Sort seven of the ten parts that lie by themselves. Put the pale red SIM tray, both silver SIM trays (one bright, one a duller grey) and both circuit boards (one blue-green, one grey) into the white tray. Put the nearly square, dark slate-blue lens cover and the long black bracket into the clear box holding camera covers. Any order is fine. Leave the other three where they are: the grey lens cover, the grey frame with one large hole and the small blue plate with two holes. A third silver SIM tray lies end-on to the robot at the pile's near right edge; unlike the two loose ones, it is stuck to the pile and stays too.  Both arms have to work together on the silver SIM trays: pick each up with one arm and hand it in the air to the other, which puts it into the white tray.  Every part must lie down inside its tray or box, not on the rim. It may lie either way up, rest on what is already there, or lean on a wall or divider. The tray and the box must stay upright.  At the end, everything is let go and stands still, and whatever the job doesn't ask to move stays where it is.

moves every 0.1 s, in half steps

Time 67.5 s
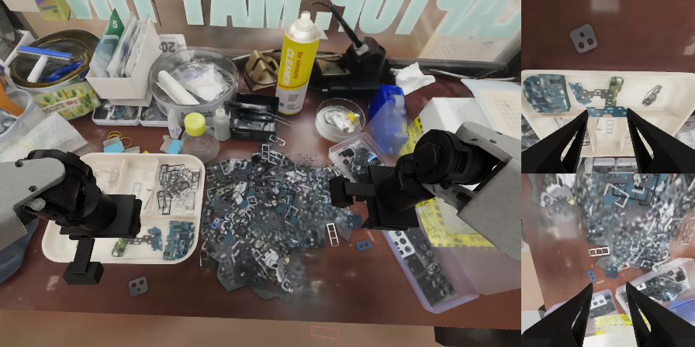C563 R554629294485599500501500600052e633559213 L441638286500600501400500499059e365547215

R505536507497508503500e484528491 L509548487
R499528499e488524489 L507530493
R497522494 L503518500
R500510497 L500508503
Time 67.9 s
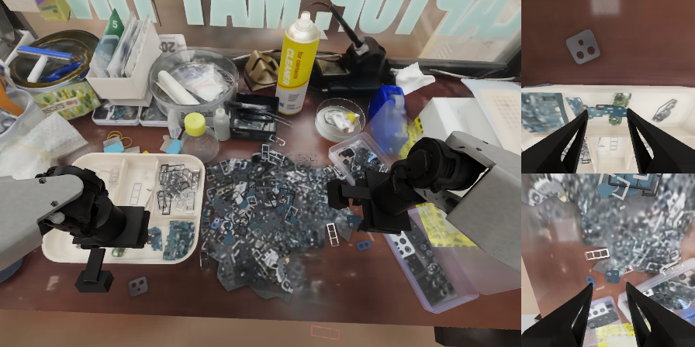C563 R553634293484599499503501600052e631563211 L442644284500600500400500500059e367550215

hold
hold
hold
hold
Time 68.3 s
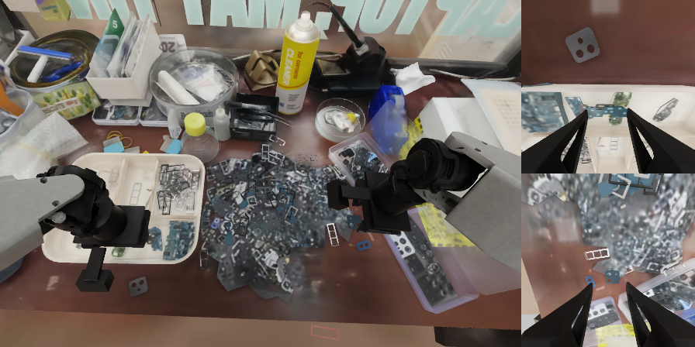C563 R554634293484599499503501600052e631563211 L442644284500600500400500501059e367550215

hold
hold
R503508506503496494500 L500500500500500500514
R505514510507492490500 L500500500500500500514
R502522510504494493500 L500480500500500500510
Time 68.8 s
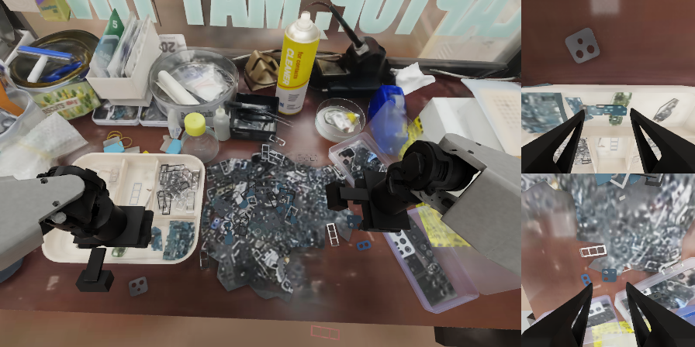C563 R555636294488599501500499600052e630563212 L442644284500600500400500501070e367550215

R497526506501496496500 L500460500
R499530504 L500444503
R497532500 L496434507
R499524499 L493444510e485464508
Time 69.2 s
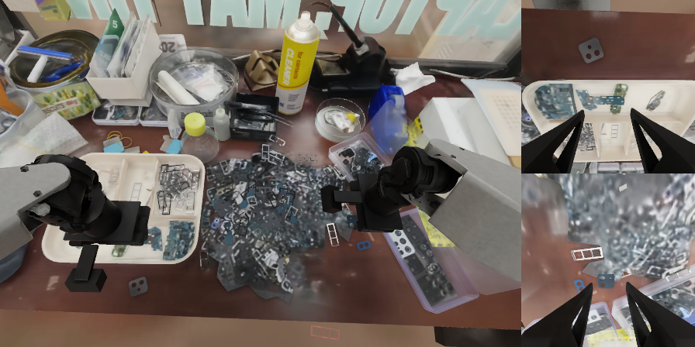C563 R555641296490599502498498600052e628564213 L443635283500600499400500501070e365547215

R498520496 L497458506e488468508
R498512496 L497474506
R499506499 L499486504
Re497508492 L497496500
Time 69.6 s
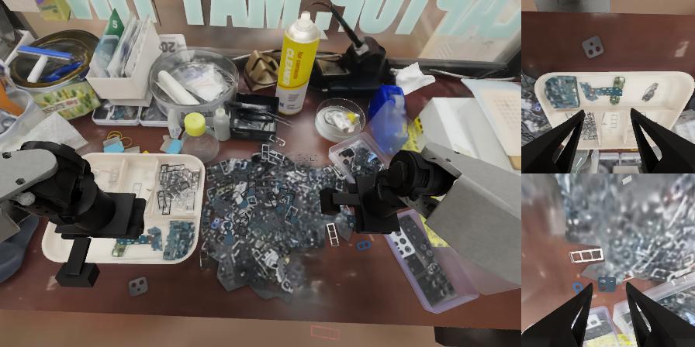C563 R555643296490599502498498600052e628565213 L443631285500600500400500502070e364544216

Re498508493
R497502494
R498502493
hold
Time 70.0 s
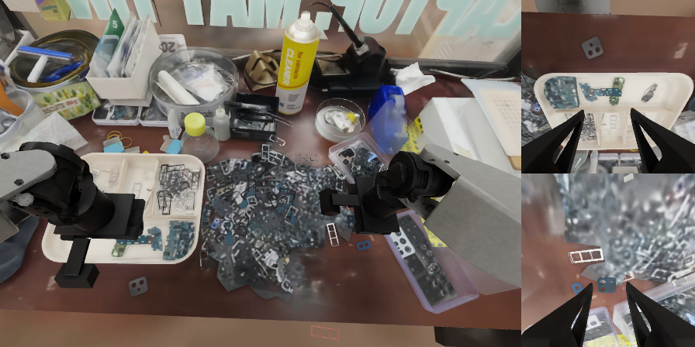C563 R555643295490600502498498600052e627566212 L442631284500600500400500501070e364544216

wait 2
R501504499
R500506497
R500508497
R498508496
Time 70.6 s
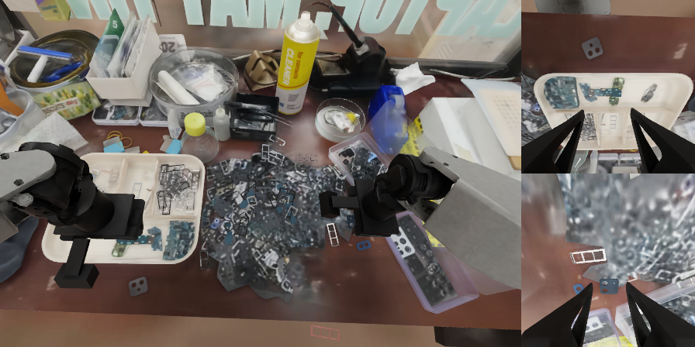C563 R555644295490600501498498600052e627566212 L442631284500600500400500501070e364544216

R499508499
R499508499
R497508500
R497510500
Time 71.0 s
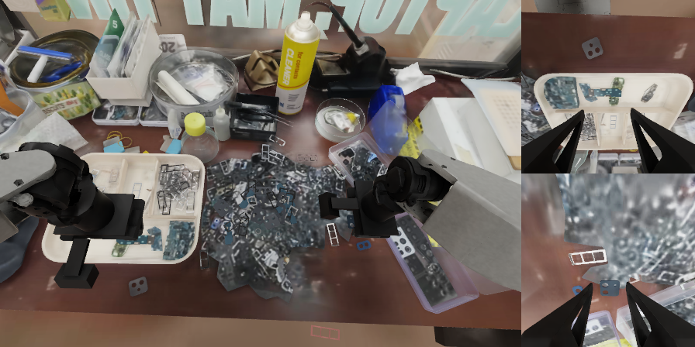C563 R555646294490600502498498600052e627567212 L442631284500600500400500501070e364544216

R499510501
R497510500
R500500500
hold
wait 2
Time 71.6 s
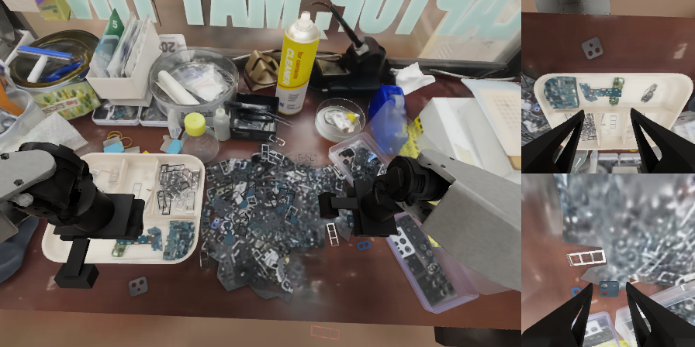C563 R555646295490599502498498600052e627567212 L442631284500600500400500501070e364544216

R500504500500500500490
R500506500500500500490
R500504500500500500473
R499504501500500500480
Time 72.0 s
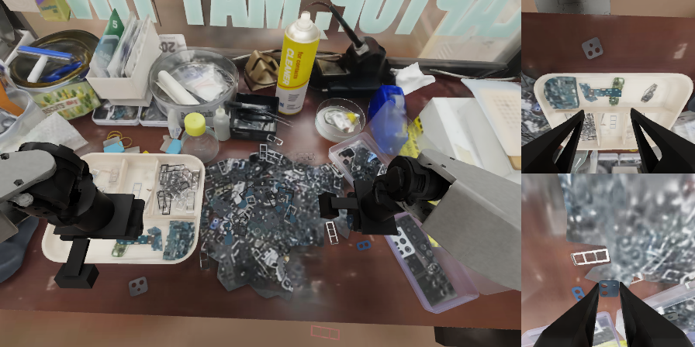C563 R555646295490599501498499600030e627567212 L442631284500600500400500501070e364544216

R499504501500500500490
R500504500500500500493
R499504501500500500493
R499504501500500500493
R500494500
R500484500
R500460500
R500438500
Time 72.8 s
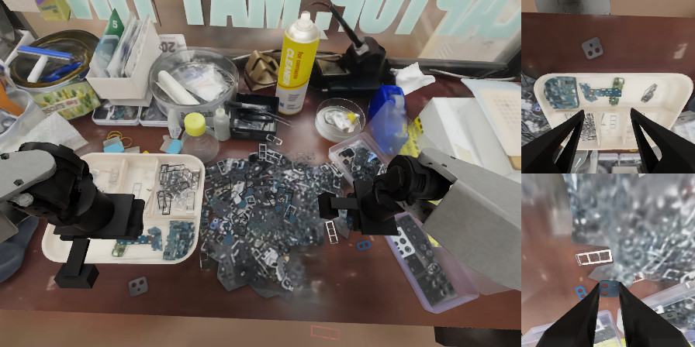C563 R554643293490599500498500600029e627567212 L442631284500600500400500501070e364544216

R503450506
R506474511
R504492504
R504498498
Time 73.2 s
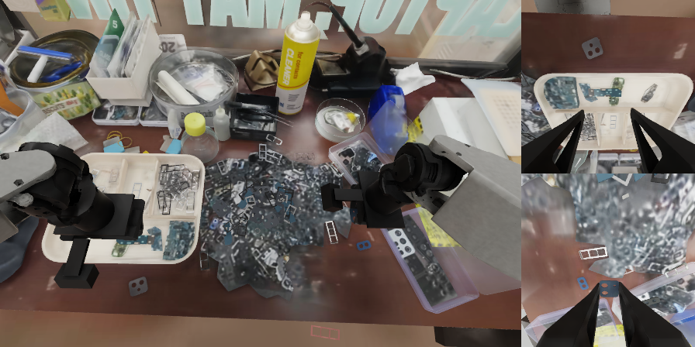C563 R554638295490599502498498600029e629564213 L442631284500600500400500501070e364544216

R503500497
hold
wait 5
R501480501 L518500492
R502460504501498499490 L536500484500502500500
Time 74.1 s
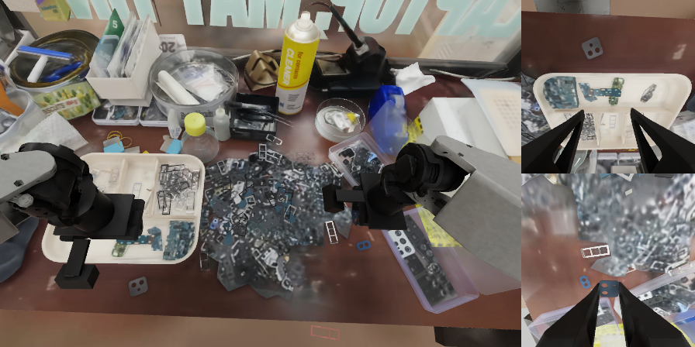C563 R555637294490600500498499600029e629563214 L443630284499600500400499500070e365544216

R515456540501482496490 L568498470
R524456581504466493490 L599498460499506499500
R534466612507462493490 L625500446500508497500
R527476613507460493490 L636502440500508497500
